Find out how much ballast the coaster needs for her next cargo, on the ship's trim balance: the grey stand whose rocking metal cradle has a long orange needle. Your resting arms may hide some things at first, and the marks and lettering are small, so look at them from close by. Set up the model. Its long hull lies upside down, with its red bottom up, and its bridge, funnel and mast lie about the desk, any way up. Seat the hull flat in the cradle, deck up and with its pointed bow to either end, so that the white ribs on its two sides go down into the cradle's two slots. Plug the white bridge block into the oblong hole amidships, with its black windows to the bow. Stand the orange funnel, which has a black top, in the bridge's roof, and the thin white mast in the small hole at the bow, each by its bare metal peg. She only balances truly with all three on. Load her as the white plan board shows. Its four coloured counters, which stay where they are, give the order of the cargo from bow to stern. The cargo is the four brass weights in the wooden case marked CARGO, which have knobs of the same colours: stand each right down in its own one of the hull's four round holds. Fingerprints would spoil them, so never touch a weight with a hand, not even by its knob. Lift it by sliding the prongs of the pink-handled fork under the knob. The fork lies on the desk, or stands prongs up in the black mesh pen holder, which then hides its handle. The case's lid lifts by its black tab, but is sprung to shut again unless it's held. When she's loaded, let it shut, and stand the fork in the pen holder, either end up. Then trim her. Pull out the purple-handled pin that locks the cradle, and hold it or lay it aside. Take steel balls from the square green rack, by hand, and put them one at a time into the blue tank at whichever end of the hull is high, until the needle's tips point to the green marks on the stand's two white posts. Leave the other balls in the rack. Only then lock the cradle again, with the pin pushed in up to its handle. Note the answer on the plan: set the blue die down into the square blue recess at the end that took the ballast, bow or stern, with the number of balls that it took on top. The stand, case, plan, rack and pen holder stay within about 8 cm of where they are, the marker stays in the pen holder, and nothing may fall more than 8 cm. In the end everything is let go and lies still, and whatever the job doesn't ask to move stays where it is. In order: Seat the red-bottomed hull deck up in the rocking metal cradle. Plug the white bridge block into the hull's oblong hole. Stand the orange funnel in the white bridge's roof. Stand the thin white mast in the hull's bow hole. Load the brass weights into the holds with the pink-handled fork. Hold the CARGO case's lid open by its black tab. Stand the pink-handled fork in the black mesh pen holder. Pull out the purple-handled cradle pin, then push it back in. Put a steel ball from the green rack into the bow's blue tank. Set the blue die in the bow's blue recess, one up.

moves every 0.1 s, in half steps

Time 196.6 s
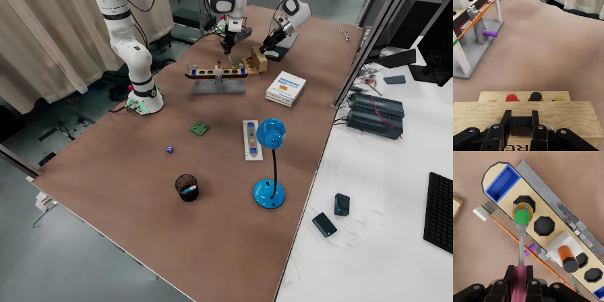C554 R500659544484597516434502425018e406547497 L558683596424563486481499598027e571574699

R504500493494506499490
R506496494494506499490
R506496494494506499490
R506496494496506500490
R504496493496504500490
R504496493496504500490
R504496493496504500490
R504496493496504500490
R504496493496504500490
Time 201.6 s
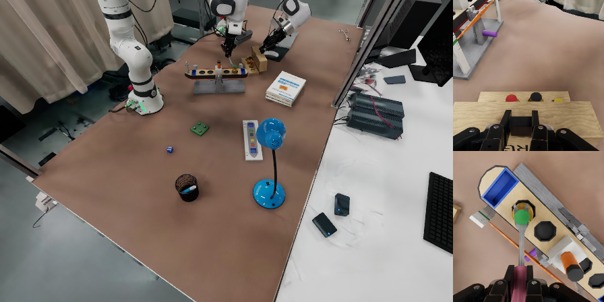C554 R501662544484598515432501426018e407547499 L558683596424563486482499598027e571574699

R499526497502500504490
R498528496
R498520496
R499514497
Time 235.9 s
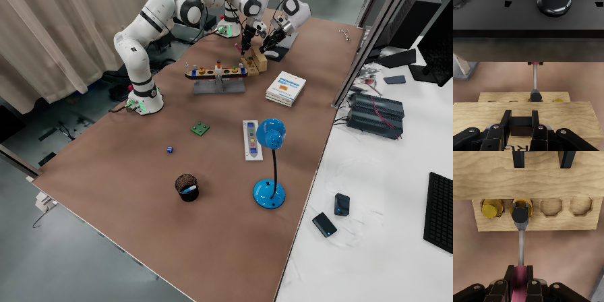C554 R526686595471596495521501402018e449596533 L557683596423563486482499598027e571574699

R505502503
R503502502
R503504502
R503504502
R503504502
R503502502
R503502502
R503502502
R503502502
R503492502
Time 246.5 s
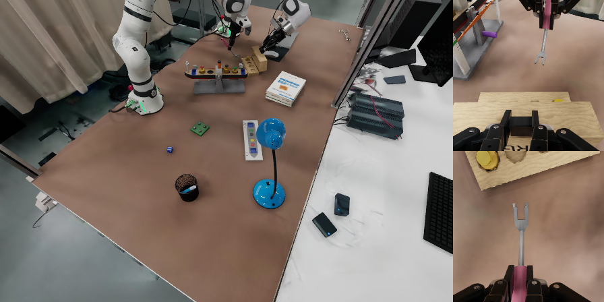C554 R505681599474597503499503400018e434571527 L557683596423563486482499598027e571574699

R567570544495448501490
R562558537495464501490
R550536525494476499490
R541520517494484499490
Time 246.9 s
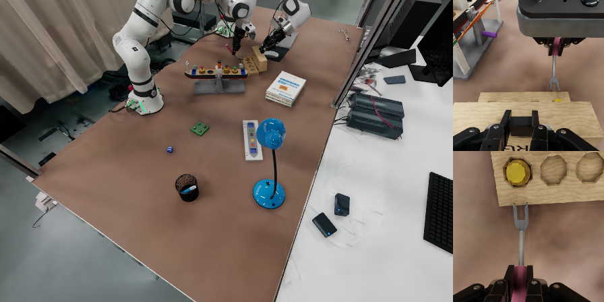C554 R511692604474597498517503402018e442585534 L557683596423563486482499598027e571574699

R528502507494490499490
R520492502494494499490
R514486497496498500490
R510488494496498500490
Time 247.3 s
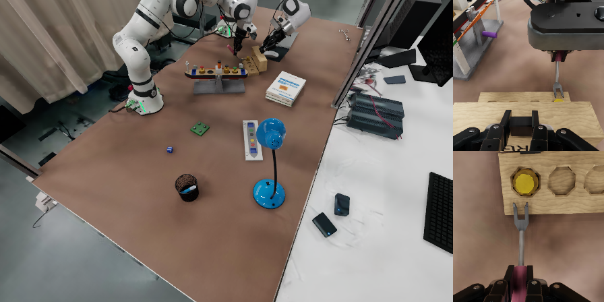C554 R513693606474597498520503402018e443589535 L557683596423563486482499598027e571574699

R508488491493498500490
R508488491493498500490
R508488491493498500490
R508488491
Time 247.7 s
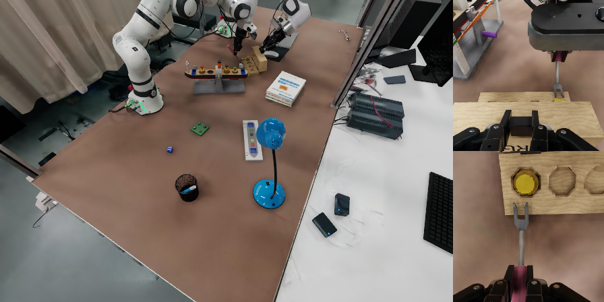C554 R514693606474597498520503402018e443589535 L557683596423563486482499598027e571574699

R508488491
R508488491
R506488490
R506488490e510504492
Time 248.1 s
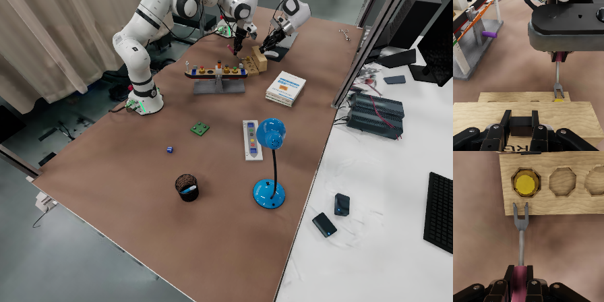C554 R514693606474597497520503402018e443589535 L557683596423563486482499598027e571574699

R506488490
R506488490
R509488489
R509486489
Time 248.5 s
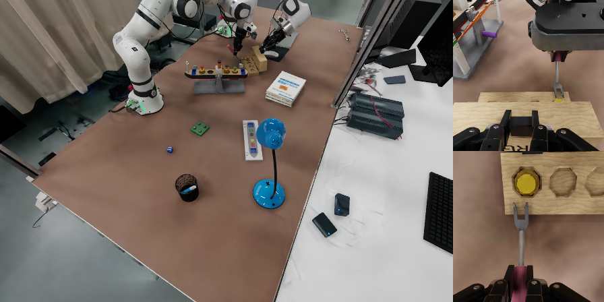C554 R514693606474597496522502402018e444590535 L557683596423563486482499598027e571574699

R507488492
R506490494
R503492495
R503492495
R503492495
R503492495
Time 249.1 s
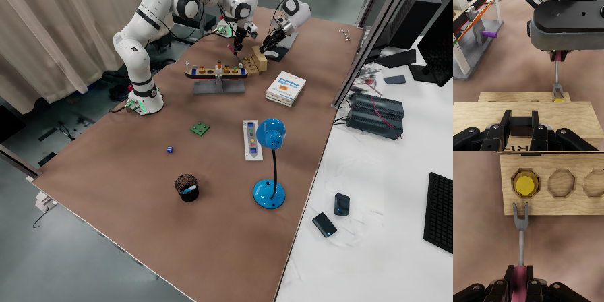C554 R514693606474597496522502403018e444590535 L557683596423563486482499598027e571574699

R503492495
R505494496
R504496498
hold
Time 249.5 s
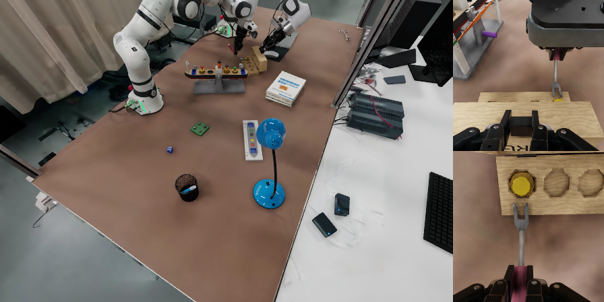C554 R514692605474596495521500402018e444590534 L557683596423563486482499598027e571574699

hold
hold
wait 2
R507500500
R514498499501500503490
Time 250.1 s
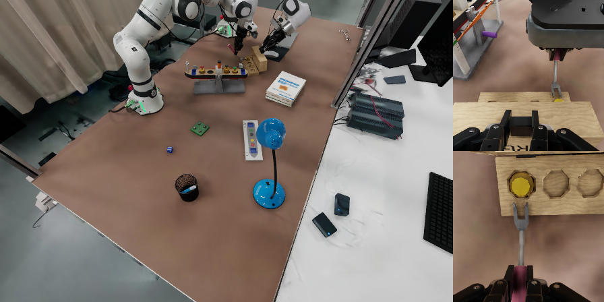C554 R515692605474596495521500402018e445591534 L557683596423563486482499598027e571574699

R522498502
R528500503
R531502507
R532504510
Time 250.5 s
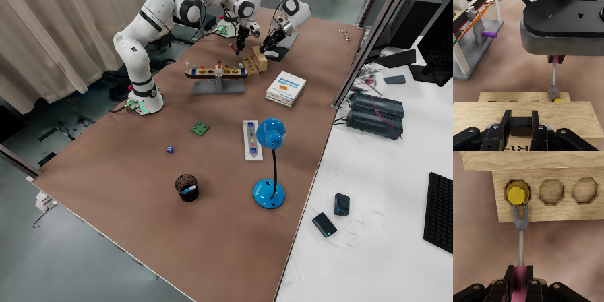C554 R518691604473596495519500402018e447595535 L557683596423563486482499598027e571574699

R532504512
R532504512
R530502513
R528502512
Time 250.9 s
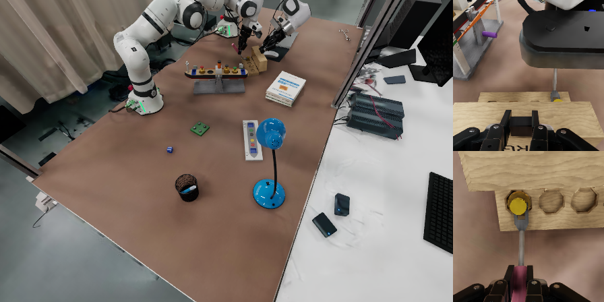C554 R521691605472596495519500402018e448600536 L557683596423563486482499598027e571574699

R523502509
R522504506
R516502505e508536507
R510502503
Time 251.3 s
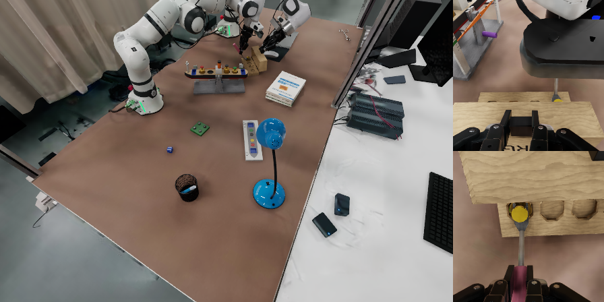C554 R523692606472596495519500402018e450606537 L557683596423563486482499598027e571574699

R508500502
R503500502e502514504
hold
Re501512503
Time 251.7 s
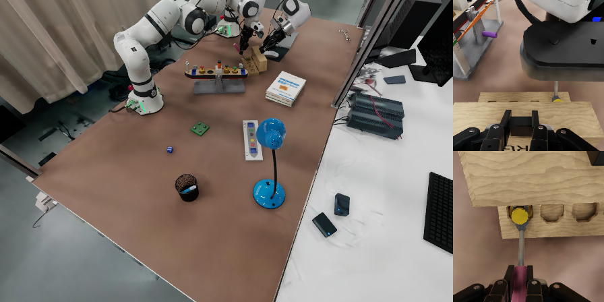C554 R524692606473596495519500402018e450607537 L557683596423563486482499598027e571574699

Re501512503
R502490501e500500500
R502480501501498498490e498490499
R501470503502498497490
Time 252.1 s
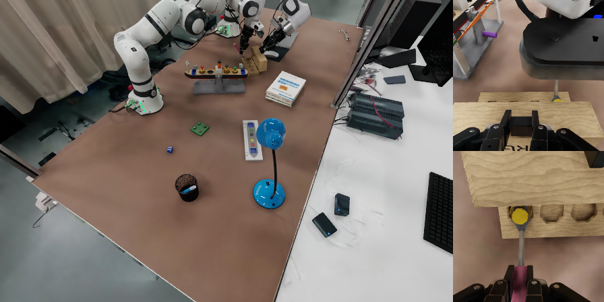C554 R524691606473596495519500402018e450607537 L557683596423563486482499598027e571574699

R499460502501498494490
R494446499
R487434495
R470418480501496498490
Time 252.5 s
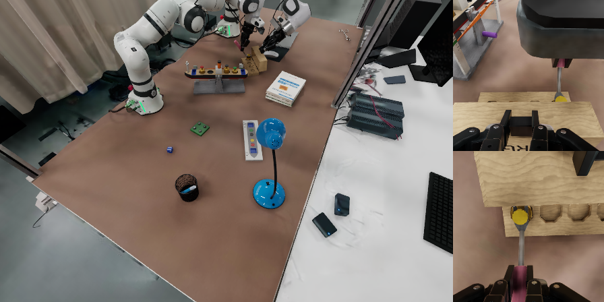C554 R525685607475597496519501402018e449602536 L557683596423563486482499598027e571574699

R454408463500492500490
R434390442500488500490
R422376428500484500490
R412370413500478500490
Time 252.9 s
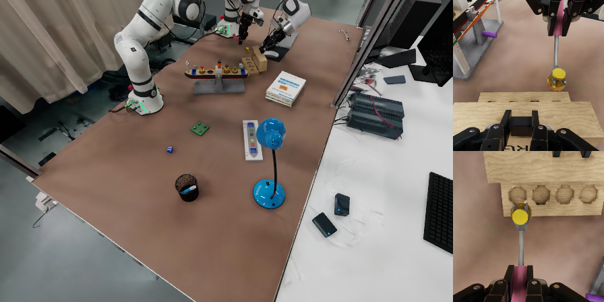C554 R520670602475597495522501402018e445588531 L557683596423563486482499598027e571574699

R407370403501474498490
R403376393501470498490
R401382385500466500490
R400388380500462500490
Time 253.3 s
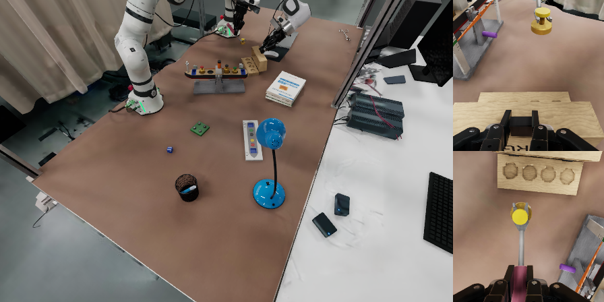C554 R511651590476597492534501406018e434569522 L557683596423563486482499598027e571574699

R402392376500460500490
R404398373500456500490
R406404369502454501490
R407414363502450501490
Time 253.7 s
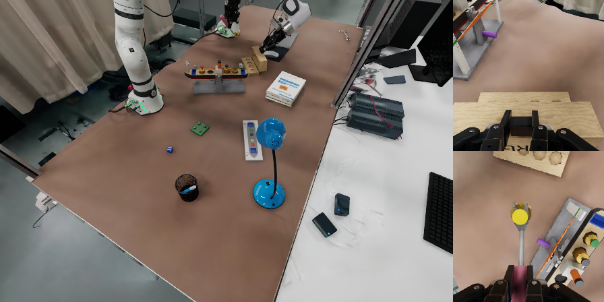C554 R501634574478597487551500414018e421556512 L557683596423563486482499598027e571574699

R407422359503448499490
R407438351503442499490
R405450348503438499490
R406476341503436499490
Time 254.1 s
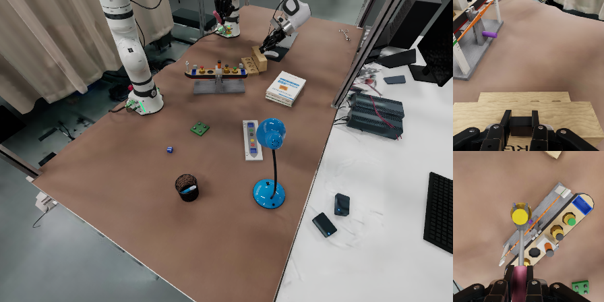C554 R491623555482596481572500431018e405547502 L557683596423563486482499598027e571574699

R405498339504434500490
R412538343504434500490
R419572351507436500490
R430608372508444498490
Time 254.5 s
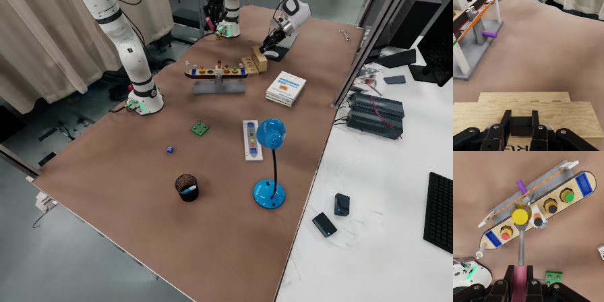C554 R481624534486596475589501454018e388544493 L557683596423563486482499598027e571574699

R436632389509452496490
R446638414509460496490
R455638431509468496490e427508470
R462622450509476496490e446506482
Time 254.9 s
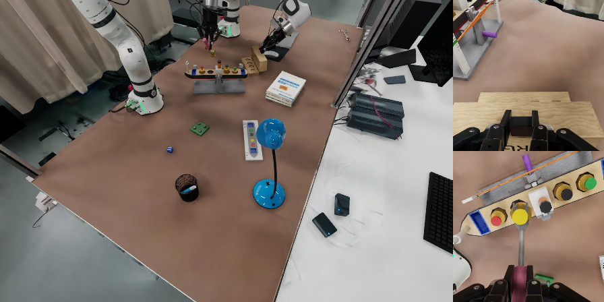C554 R474642521489596473595502470018e379544488 L557683596423563486482499598027e571574699

R470608461509480496490
R479588473508486495490
R486574485508488495490
R489558491508492495490
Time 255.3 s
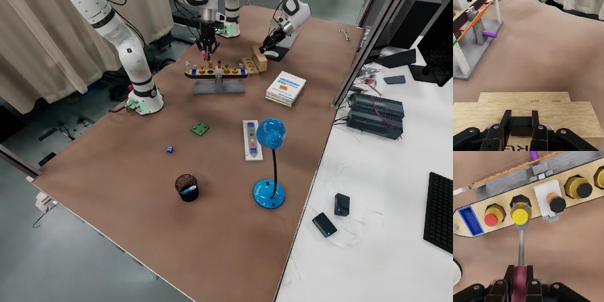C554 R472653518491596473596502474018e377544488 L557683596423563486482499598027e571574699

R494550494508492495490
R496536495507494497490
R498528496507494497490
R498520496507494497490
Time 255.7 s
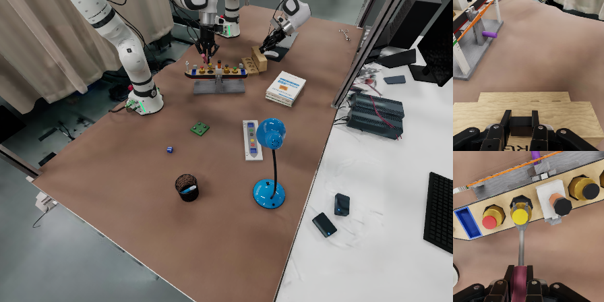C554 R471657518491596474597502475018e378544488 L557683596423563486482499598027e571574699

R499518497507494497490
R498518496507494497490
R498518496505494499490
R498518496505494499490
R498516496505494499490
R498516496505494499490
R498516496505496499490
R498516496505496499490
R498516496505496499490
R498516496505496499490
R498526496504494498490
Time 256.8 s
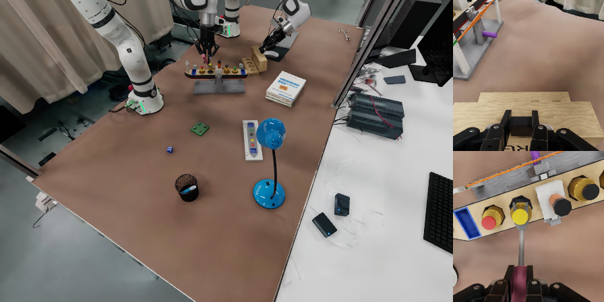C554 R471658518492596474597501475018e378544488 L557683596423563486482499598027e571574699

R497532498503494499490
R496534500
R497530501
R500528500
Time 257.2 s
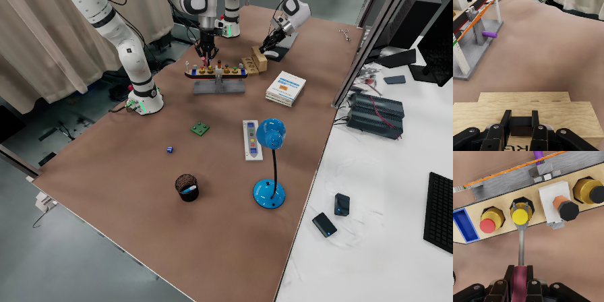C554 R471662518492596474597502477018e379544489 L557683596423563486482499598027e571574699

R501528498498496499490
R501528498
R498530499496498500490
R497522501
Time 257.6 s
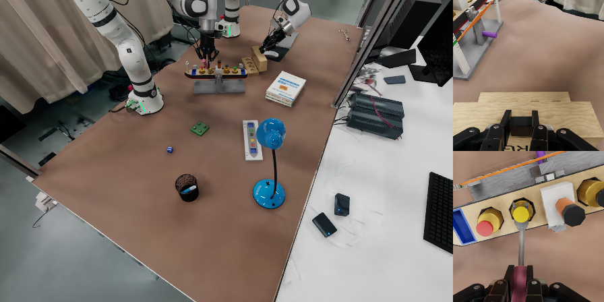C554 R471665518492596473598502479018e380544490 L557683596423563486482499598027e571574699

R498516499
R500510500
R500508500
R500508500
R500508500
R500508500
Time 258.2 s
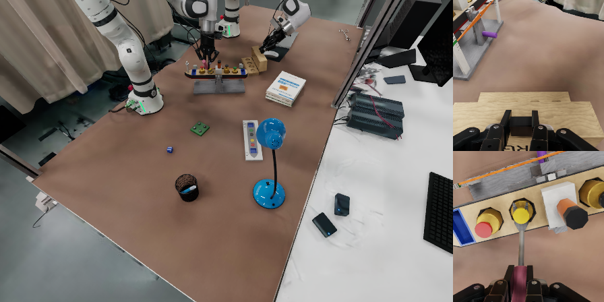C554 R471666518492596472598502479018e381544490 L557683596423563486482499598027e571574699

R500506500
R498506499
hold
hold
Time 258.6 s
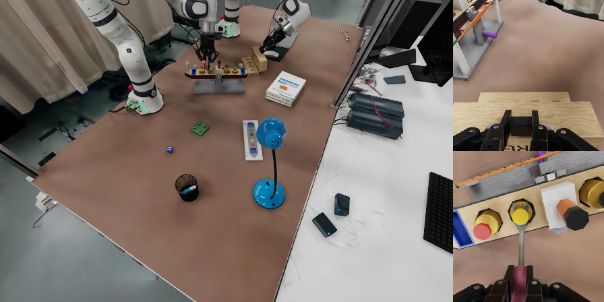C554 R471667518492596472598502478018e382544490 L557683596423563486482499598027e571574699

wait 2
R496500491
R494498483
R494498475
R492496470
R491494469
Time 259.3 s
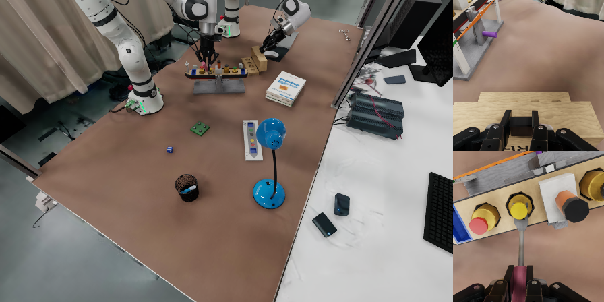C554 R470667515492595471597501477018e381544490 L557683596423563486482499598027e571574699

R490492466
R488492465
R489492463
R487492460504496500490
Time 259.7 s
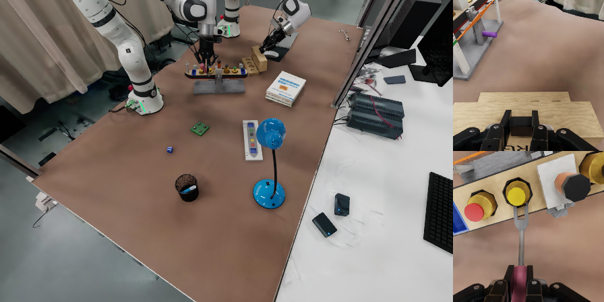C554 R470667511492595471597501476018e379544489 L557683596423563486482499598027e571574699

R488494458504496500490
R489494461504494500490
R488494465504494500490
R490494478504494500490
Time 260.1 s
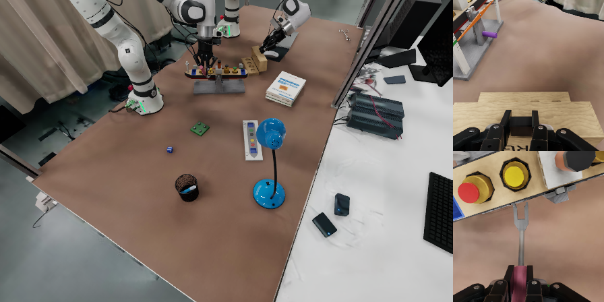C554 R468667505492595471597501475018e376544488 L557683596423563486482499598027e571574699

R492494486504494500490
R495494492504494500490
R496494495504494500490
R498494496504494500490
